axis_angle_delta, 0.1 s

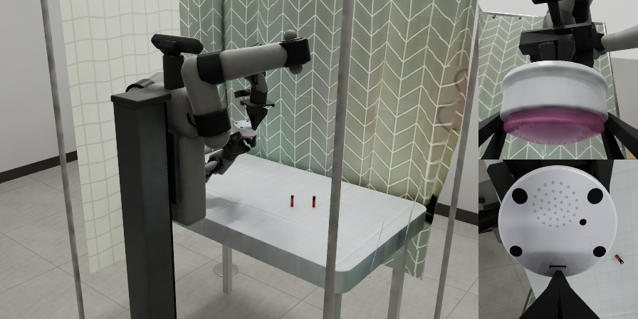R 311 -38 303, -2 14 -99, 97 -24 -5, 0. L 320 3 272, -4 -65 76, -100 8 1, 79. Camera -1063 -1126 824, 72 60 -34, 64 -77 0

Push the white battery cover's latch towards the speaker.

right position: 0.0 0.2 0.0; rotation: -0.94 -0.31 -0.13 0.1
left position: 0.0 0.0 0.0; rotation: 0.30 -0.76 0.58 0.1; gripper: 6.7
